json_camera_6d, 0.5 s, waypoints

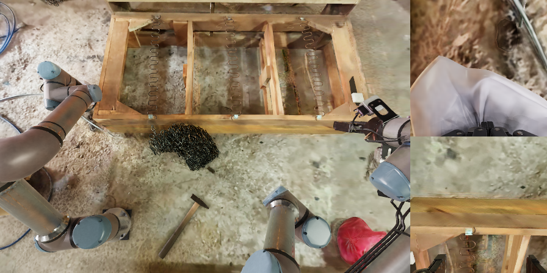R 490 -42 676, -2 -17 98, -100 -1 -2, 88. L -662 -231 1098, -8 12 99, -92 37 -12, 2. Camera 1044, 1 -28 -96
{"right": {"position": [0.490, -0.042, 0.676], "rotation": [-0.015, 0.985, 0.173, -1.000, -0.011, -0.024], "gripper": 0.088}, "left": {"position": [-0.662, -0.231, 1.098], "rotation": [0.385, 0.919, -0.079, -0.919, 0.375, -0.122], "gripper": 0.002}}

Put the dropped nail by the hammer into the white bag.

{"right": {"position": [0.490, -0.042, 0.676], "rotation": [-0.015, 0.985, 0.173, -1.000, -0.011, -0.024], "gripper": 0.088}, "left": {"position": [-0.663, -0.230, 1.107], "rotation": [0.377, 0.923, -0.077, -0.923, 0.368, -0.115], "gripper": 0.017}}
